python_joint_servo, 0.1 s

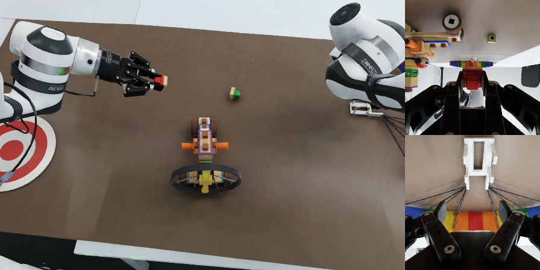R joints -8 20 18 -106 -44 111 -53, 607 -445 89, -2 -58 -81, 100 -6 1, 75. L joints -20 0 10 -130 -72 116 -57, 528 186 176, 10 -87 -49, 99 11 1, 31. Camera -7 8 859, 49 6 -87, 10 -99 -1
right.servo_j([-0.136, 0.346, 0.306, -1.855, -0.766, 1.935, -0.930])
right.gripper.move(0.075)
left.servo_j([-0.341, -0.007, 0.178, -2.266, -1.263, 2.022, -0.990])
left.gripper.move(0.031)

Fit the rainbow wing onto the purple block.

right.servo_j([-0.131, 0.391, 0.292, -1.819, -0.790, 1.925, -0.925])
left.gripper.move(0.001)
